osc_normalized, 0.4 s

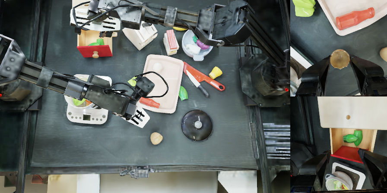R 154 171 129, 17 41 -89, 4 -91 -41, 61. L -112 45 50, 9 -3 -100, -63 -78 -3, 37. Camera -230 -19 806, 22 1 -97, -2 -100 -1

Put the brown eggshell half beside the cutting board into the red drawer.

[-0.316, -0.498, 0.192, -0.101, -0.046, 0.445, -1.00, 0.029, 0.534, 0.346, -0.002, -0.008, 0.218, -0.05]
